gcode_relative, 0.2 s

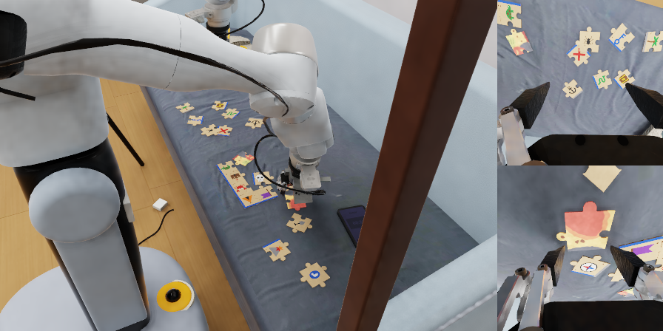R 525 41 13, 12 35 -93, -95 32 0, 61. L 464 435 181, 0 0 -100, -19 98 0, 97. Camera 81 -682 823, 30 70 -64, 92 -40 -1

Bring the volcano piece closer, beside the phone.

T1 G91 G1 X-7.8 Y-6.0 Z12.4 A0.5 B0.1 C1.4 S62.0
